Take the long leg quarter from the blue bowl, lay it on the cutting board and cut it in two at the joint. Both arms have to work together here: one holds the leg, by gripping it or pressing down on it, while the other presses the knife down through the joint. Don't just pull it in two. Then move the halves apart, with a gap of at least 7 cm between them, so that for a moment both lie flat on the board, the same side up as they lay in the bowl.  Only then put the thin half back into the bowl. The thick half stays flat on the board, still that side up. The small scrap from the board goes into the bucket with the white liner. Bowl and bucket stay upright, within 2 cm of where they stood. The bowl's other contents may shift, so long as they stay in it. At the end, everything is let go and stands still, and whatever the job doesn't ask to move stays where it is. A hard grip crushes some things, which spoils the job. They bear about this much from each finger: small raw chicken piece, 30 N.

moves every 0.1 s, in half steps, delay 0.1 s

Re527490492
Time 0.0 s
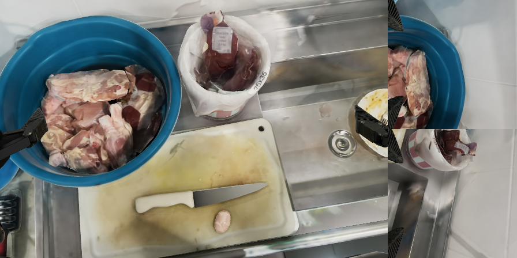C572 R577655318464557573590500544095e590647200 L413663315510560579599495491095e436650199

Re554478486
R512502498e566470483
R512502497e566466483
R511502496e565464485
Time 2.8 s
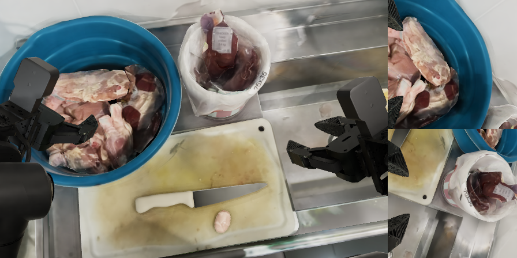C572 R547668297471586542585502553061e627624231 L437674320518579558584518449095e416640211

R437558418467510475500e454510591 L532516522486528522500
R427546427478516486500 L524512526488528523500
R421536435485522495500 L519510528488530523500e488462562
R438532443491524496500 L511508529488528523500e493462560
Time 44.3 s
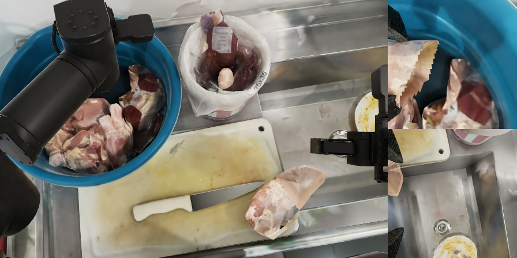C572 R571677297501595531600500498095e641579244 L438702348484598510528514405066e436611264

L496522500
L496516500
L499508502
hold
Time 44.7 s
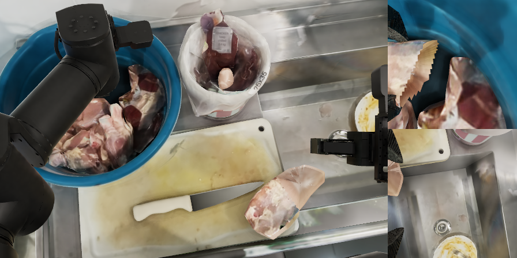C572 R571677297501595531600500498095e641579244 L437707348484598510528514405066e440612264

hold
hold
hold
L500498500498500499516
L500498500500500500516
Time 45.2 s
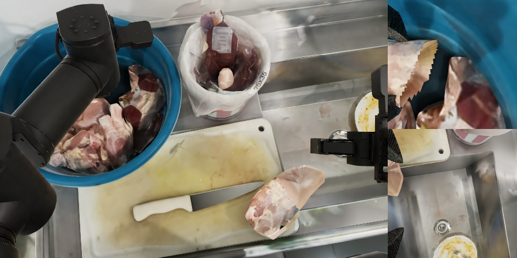C572 R571677297501595531600500498095e641579244 L437708348484598510528514405066e440612264

L500498500500500500513
L498500499500500500507
hold
hold
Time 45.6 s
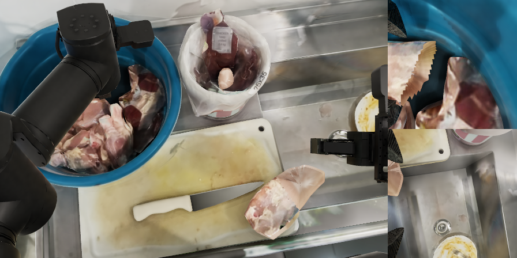C572 R571677297501595531600500498095e641579244 L438707349485598510528514405081e440612264

hold
hold
L503472497
L509444495
L516412494
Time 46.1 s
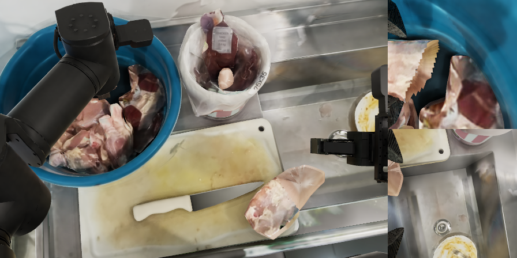C572 R571677297501595531600500498095e641579244 L437704347484598509529513405081e437611264

L522396485504504500500
L523396473510508498500
L522402459511510496500
L521408446511510496500
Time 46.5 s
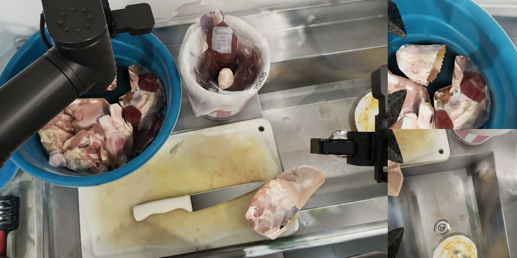C572 R571677297501595531600500498095e641579244 L441684342486598513527516405081e423605260

L525410443514512497500
L521432452512510498500
L515452465508508497500
L507476483
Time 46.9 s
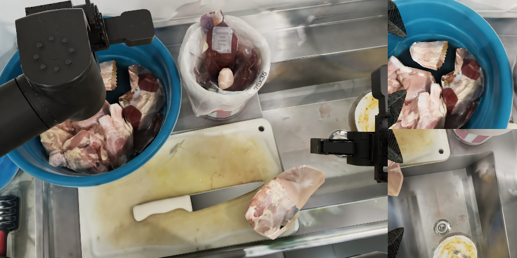C572 R571677297501595531600500498095e641579244 L445669332489597521522523405081e411600254

L502492496
hold
hold
hold
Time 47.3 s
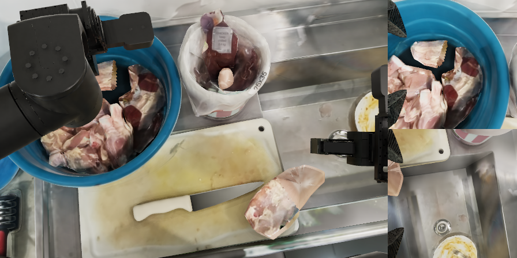C572 R571677297501595531600500498095e641579244 L445667331490597522521524405081e409599253

hold
hold
hold
hold
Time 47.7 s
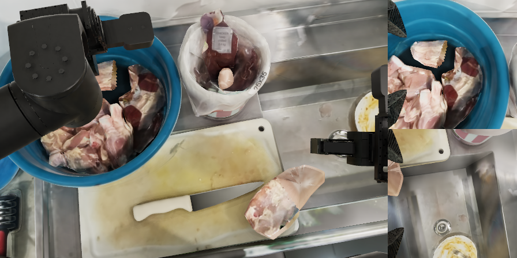C572 R571677297501595531600500498095e641579244 L445667331490597522521524405081e409599253

hold
hold
hold
hold
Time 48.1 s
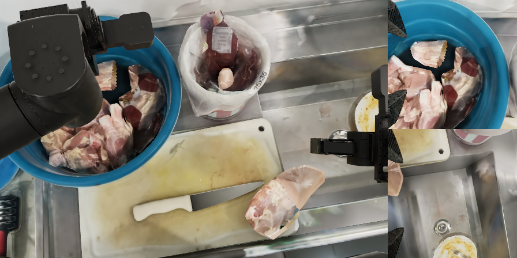C572 R571677297501595531600500498095e641579244 L445667331490597522521524405081e409599253

hold
hold
hold
hold
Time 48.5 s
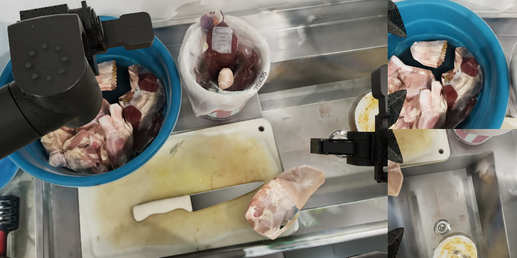C572 R571677297501595531600500498095e641579244 L445667331490597522521524405081e409599253

done
